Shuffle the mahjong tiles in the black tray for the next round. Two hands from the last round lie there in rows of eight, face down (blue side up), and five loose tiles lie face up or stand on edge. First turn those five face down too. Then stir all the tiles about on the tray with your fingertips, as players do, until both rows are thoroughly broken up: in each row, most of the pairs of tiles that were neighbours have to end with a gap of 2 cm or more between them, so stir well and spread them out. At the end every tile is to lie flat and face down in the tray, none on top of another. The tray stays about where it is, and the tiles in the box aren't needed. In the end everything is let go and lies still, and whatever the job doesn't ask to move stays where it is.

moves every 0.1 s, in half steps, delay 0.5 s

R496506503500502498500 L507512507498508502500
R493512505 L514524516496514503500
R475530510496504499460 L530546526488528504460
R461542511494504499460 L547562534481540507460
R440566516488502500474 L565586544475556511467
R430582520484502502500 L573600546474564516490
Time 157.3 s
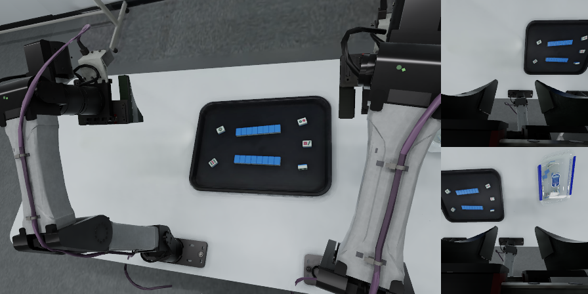C560 R527638318507587549599502483087 L392638338508588546599499485087

R420608523480502503500 L575618546475570522494
R417628526478502503500 L571630549478570527500
R418640523476500503500 L571642545478570531500
R422638523476500503500 L569648543480570533500
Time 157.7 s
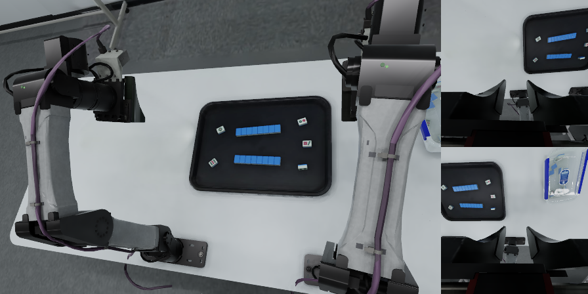C560 R522645319505590542599502485047 L396645341511592538596500474046

R423626515478500505500 L563632544484566532500
R419616509479498507500 L559614544488564532500
R422606503477496505500 L554594541492558529500
R425598500477496505500 L554580537492554527500
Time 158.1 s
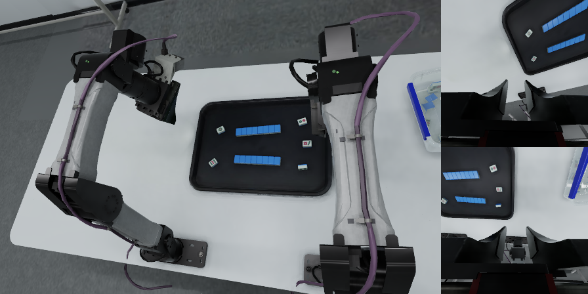C560 R507664320501596528599502490046 L410665348512598518581501442039

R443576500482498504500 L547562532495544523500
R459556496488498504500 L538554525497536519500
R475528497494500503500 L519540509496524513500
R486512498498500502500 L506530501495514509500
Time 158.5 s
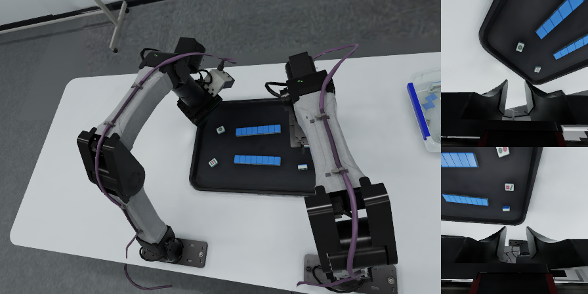C560 R495686321499599513600502494046 L422688353501600505557503418039

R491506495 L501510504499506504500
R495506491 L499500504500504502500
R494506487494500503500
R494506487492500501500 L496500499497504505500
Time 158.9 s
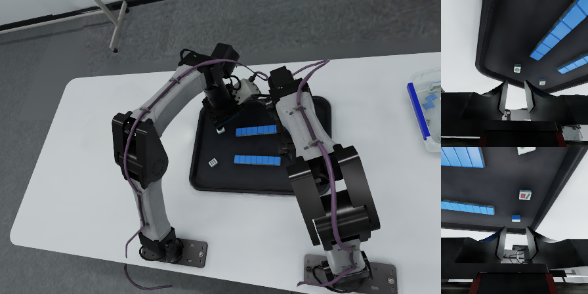C560 R487697323498600506600502497046 L431700357493600502538505408039

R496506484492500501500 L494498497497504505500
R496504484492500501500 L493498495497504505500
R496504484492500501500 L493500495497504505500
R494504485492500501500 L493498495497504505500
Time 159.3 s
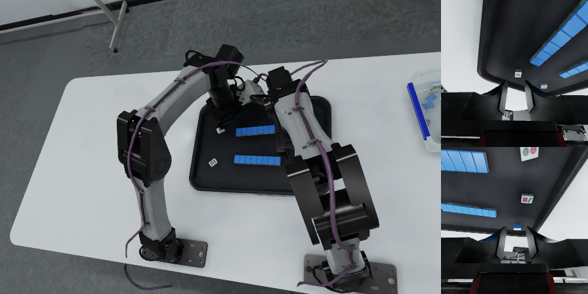C560 R486698324498600508600502498046 L432702359493600504536506407038

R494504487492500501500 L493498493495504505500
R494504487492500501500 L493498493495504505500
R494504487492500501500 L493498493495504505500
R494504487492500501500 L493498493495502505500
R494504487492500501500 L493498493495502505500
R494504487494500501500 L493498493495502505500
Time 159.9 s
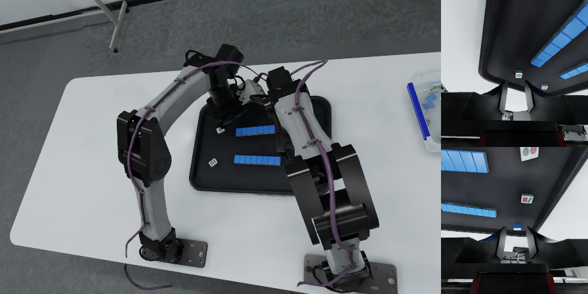C560 R486698324498600508600502498046 L432702359494600505536506407038

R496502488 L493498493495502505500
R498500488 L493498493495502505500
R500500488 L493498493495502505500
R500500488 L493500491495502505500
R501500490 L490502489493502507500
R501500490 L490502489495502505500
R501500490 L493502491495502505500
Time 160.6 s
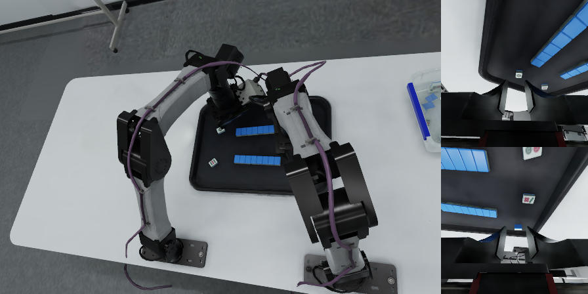C560 R485699324498600507600503498046 L432702359494600505536507407038

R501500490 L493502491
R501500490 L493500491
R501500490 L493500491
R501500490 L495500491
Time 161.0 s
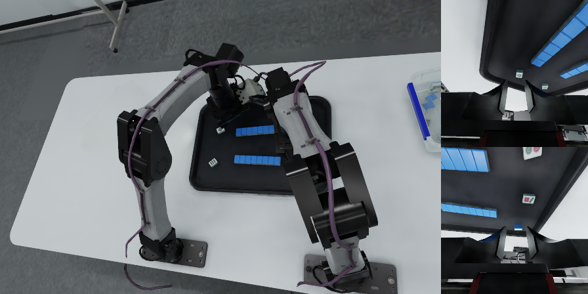C560 R485699324498600507600503498046 L433701360494600504535506407038

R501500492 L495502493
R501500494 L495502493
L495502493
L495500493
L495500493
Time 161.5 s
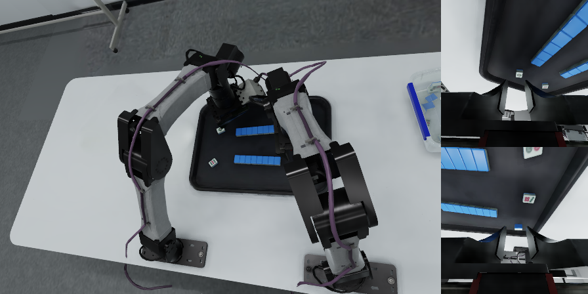C560 R485699323497600507600503498046 L432701359493600504535506406038

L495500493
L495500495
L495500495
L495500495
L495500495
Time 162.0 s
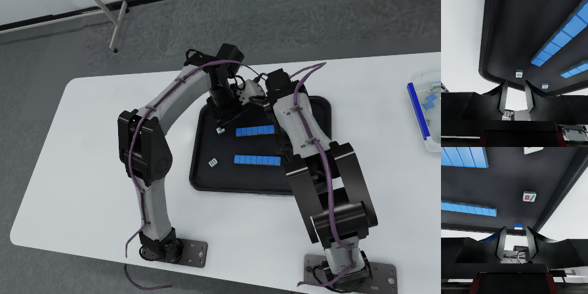C560 R485699323497600505600503498046 L432701359493600503535506406038

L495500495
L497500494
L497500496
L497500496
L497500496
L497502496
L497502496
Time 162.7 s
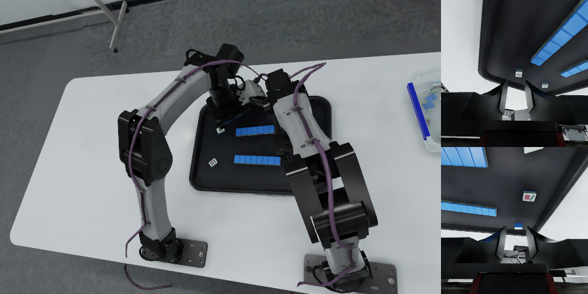C560 R485699322498600505600503498046 L432701359492600503535505406038

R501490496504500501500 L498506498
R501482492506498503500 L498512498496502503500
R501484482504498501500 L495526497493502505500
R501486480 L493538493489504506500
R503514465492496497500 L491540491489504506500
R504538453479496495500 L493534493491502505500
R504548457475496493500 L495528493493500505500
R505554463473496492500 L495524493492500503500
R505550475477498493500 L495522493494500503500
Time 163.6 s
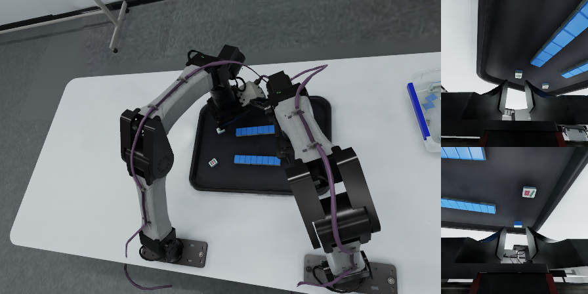C560 R486698320497600505600503498046 L432704359491600501534504406038

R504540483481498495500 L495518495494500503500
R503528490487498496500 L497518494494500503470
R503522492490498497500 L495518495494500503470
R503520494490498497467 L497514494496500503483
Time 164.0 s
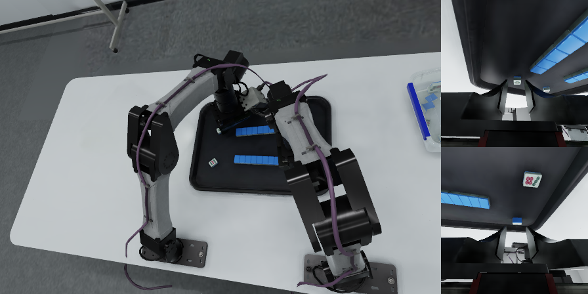C560 R486703314499600497600501499046 L431709358488599496533500405038

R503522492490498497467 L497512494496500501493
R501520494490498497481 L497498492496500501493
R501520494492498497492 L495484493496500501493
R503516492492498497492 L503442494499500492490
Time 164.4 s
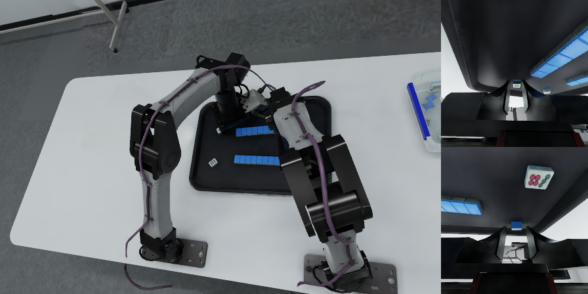C560 R486708311501599489600499499046 L431711357487599494532499405021

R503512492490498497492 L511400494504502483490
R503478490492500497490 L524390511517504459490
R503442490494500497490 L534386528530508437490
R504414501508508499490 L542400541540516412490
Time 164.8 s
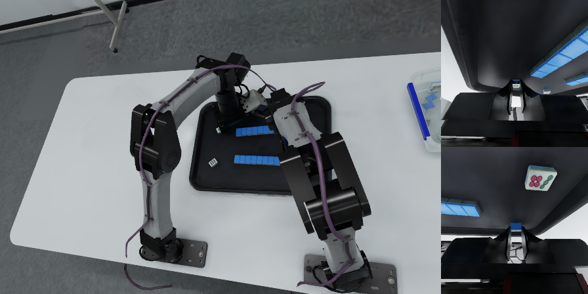C560 R487709311502599487600498499022 L431711357487599494532498405015

R504392518524516501490 L554426555550522392490
R507412539554530497490 L558448553550530382490
R512442561574542492490 L562448552553534375490
R518470568591558487490 L561442548552534378490
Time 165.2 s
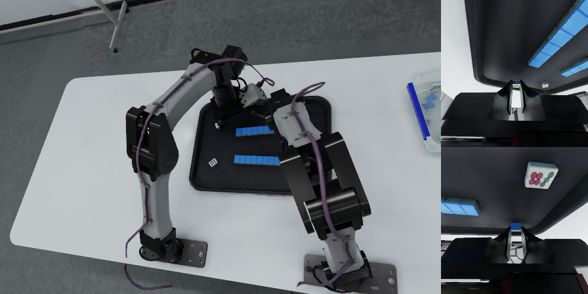C560 R487708310502599485600498499022 L432702358494600497530499405015

R521482580601572484490 L556432543552534382490
R522478584608576477490 L547448536545530389490
R522466588611582472490 L536466525538528396490
R523466582605578469490 L523480519530520409490
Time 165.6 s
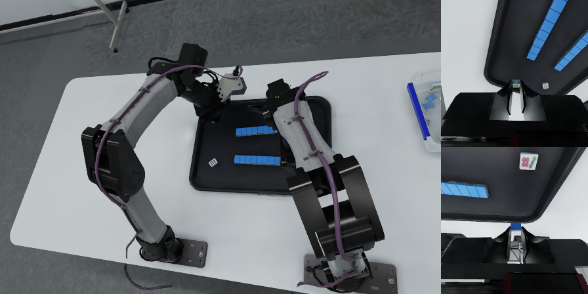C560 R487695311500600499600500491022 L432695360536593510526500404016

R524468571598574466490 L512496512521514420490
R522488559584562462490 L507504505512508444490
R519508548571552460490 L502498502509504460490
R511522539554540466490 L512488500509506479490
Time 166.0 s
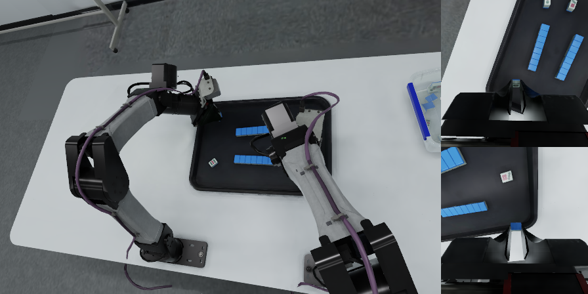C560 R489694312515593534593498464022 L434696362576563515520499402016

R506522531545528472490 L519490493507508489490
R500508530534518485490 L517490492505508491490
R499502524525510492490 L513490492505508491490
R497500519516504500490 L513490492505506491490
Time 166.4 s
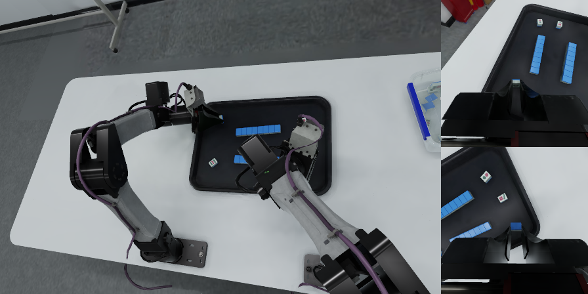C560 R490696315543571556581498441022 L433702363591538516519496402015

R494502515508502503490 L513488494507506491490
R494498515508500501490 L513486494505506491490
R492498515508500501490 L513488492505506491490
R494496517508502501490 L513488492505506491490
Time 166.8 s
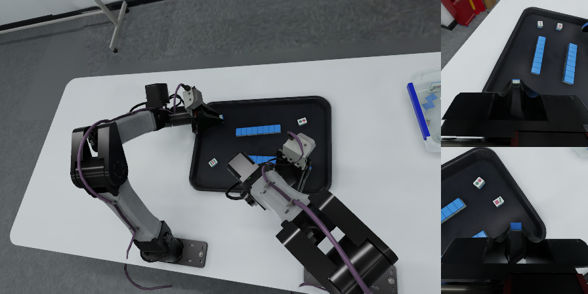C560 R490702316557558558574495432022 L433702364592536516519497402016

R494496517508502501490 L513488492505506491490
R494496517508502499490 L513488492505506491490
R494496517510500499490 L513488492505506491490
R494496517510500499490 L511488494505506491490
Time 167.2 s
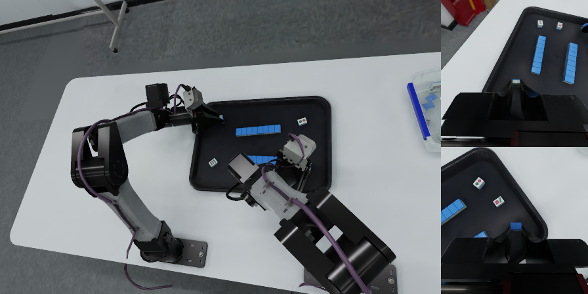C560 R490703316557558558573496432022 L433702364592536516519497402016

R494494517510500499490 L509488495505504491490
R496494517510500499490 L506490497505504493490
R496494517508502499490 L504492499503502495490
R496494517508502499490 L504490499
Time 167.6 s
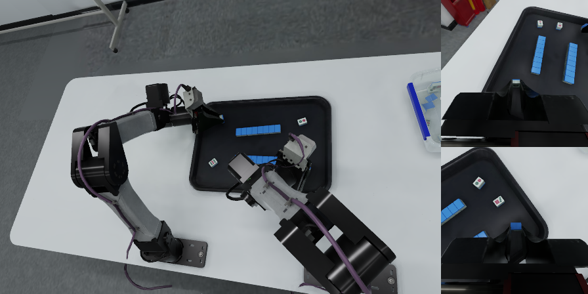C560 R490703316557558558573497432022 L433702364592536516518497402016

R496494517508500499490 L502492502
R496494517508500499490 L502492502
R496494517508500499490 L502492502
R496494517510502499490 L502492500
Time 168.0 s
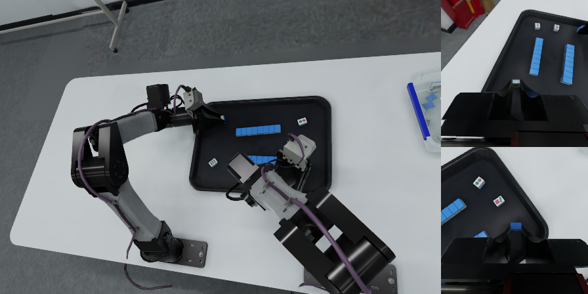C560 R489703316557558558573497432022 L434702363593534515517497401016

R496494517510502499490 L502492502
R498494514508500499490 L502492502
R498494514508500499490 L502492502
R498494514508500497490 L502492502
R500494512508502497490 L502492502
R500494512508502497490 L502494500
R500494512508500497490 L502494500
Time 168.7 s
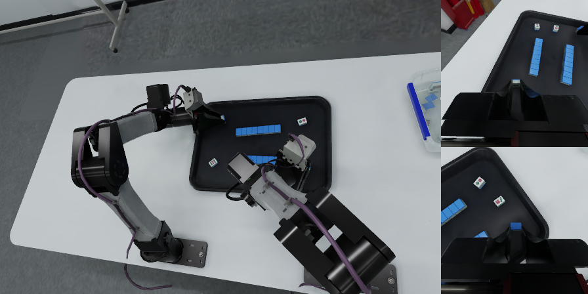C560 R489703316557558558573497432022 L434702363593533515517497401016

R500494512508500497490
R500494512508500497490
R500494512506500497490
R500494512506500497490
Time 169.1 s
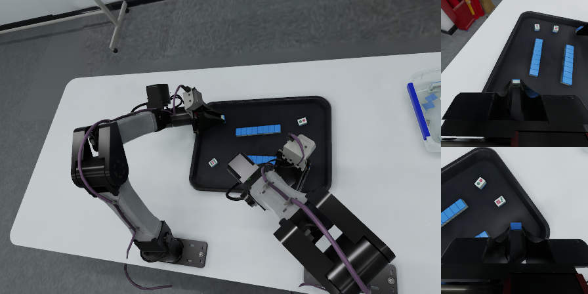C560 R489703316557558559573498432022 L434701363593533515516498401016

R501494510506502497490
R501494510506502497490
R501496510506502497490
R501496510505500495490
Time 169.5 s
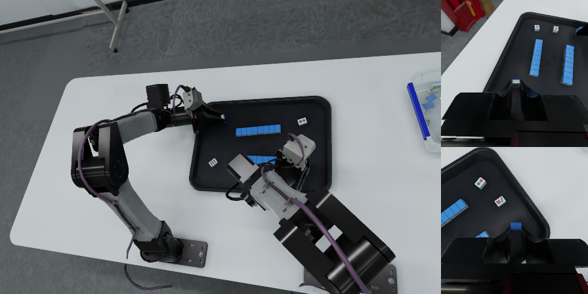C560 R489703316556558559573498432022 L435701363594532515516499401016

R501494510505500495490
R501494510505500495490
R501494510505502495490
R501494510506502497490
R504496512507502495490 L499500504506500499490
R504498516511502494490 L499504508510500501490
R504502518513502494490 L499512510510500501490
R507508519513502492490 L499516510508502501490
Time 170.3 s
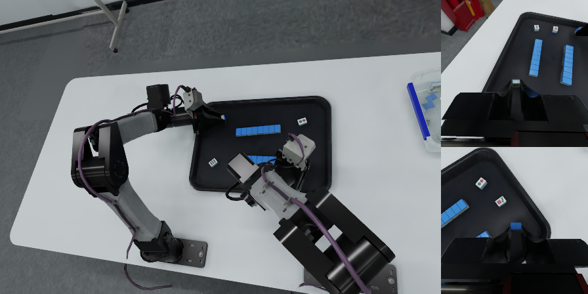C560 R489703316556558559573499432022 L435701363594532515516498401016

R506510515509502493490 L499520508
R504508514507502493490 L499524504500500500490
R501504506504500497523 L498526498494500501529
R500502500500500500523 L497530492488500504529
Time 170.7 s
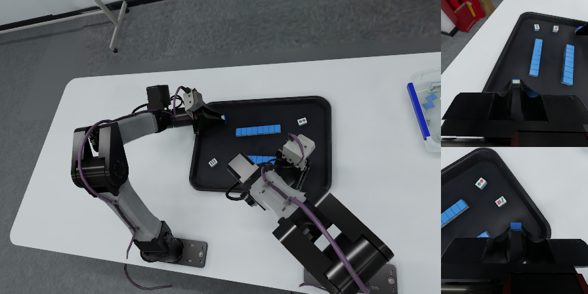C560 R489704317557557559573499431022 L435701363594532515516500401016

R502498500500500500517 L494516499492496513523
R502496500 L493500509495494523500
R500474502 L493500507492492542500
R499450504502500502500 L491496507488492556500
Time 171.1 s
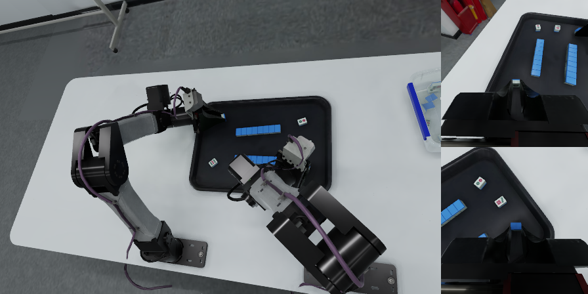C560 R489706317558556560573499431024 L435701364594531516516503401018

R500430500498502502500 L490498503486492573500
R500418500497504505500 L487510496479490584500
R506438497482516513500 L488536489475488584500
R513466492467526523500 L486554488471488583500
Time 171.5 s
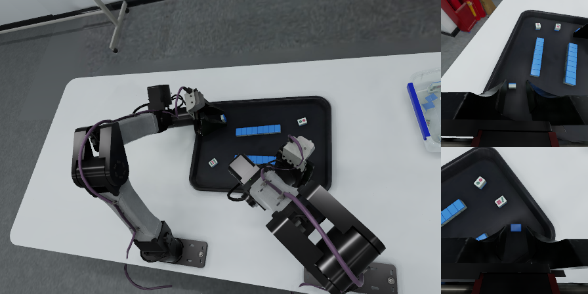C560 R489706317557556560573499431044 L435702364592535516516501401043

R512492502454546545494 L485558494477488568460
R503512508442560565494 L484562500479490555460
R491516519445566582500 L480556499485492538475
R479508525455568595500 L480542503491496525500
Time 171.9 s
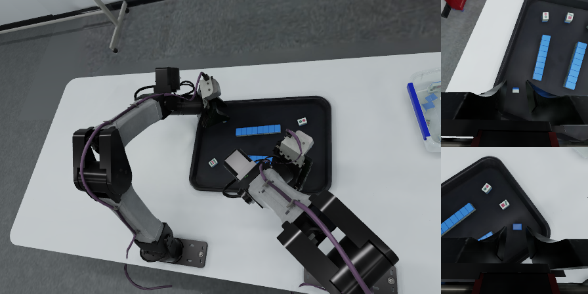C560 R488700318556557560573500431044 L439698366582555516517504401043

R479496535471564599500 L467524498496498515500
R478488547481562599500 L455510494497500506500
R487498552493558594500 L437512484495502507500
R494508557502556589500 L426514476493502507500
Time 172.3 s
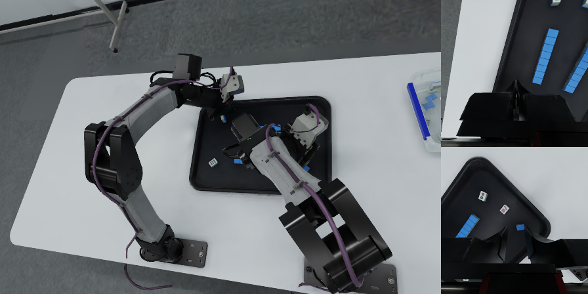C560 R490696323551579534554502416039 L444701366562578513516504401000

R498516545505544568500 L422504474493502507500
R501520536507534552500 L428494474493502505500
R492520517504516528500 L444488477493502505500
R489518506501504510500 L455484478493502505500
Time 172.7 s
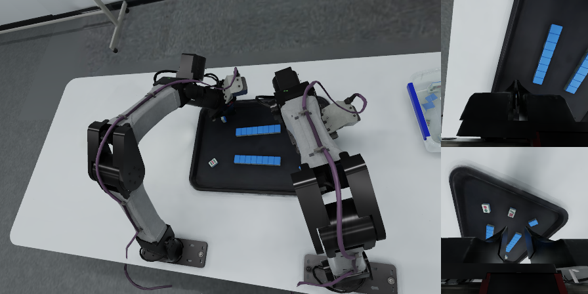C560 R492696330522597512522507403039 L444702366559580513516504401000

R489512506 L476468487497502506500
R493508505 L491450495499502506500
R495506507 L485436506503500504500
R495506505 L476430515505496503500
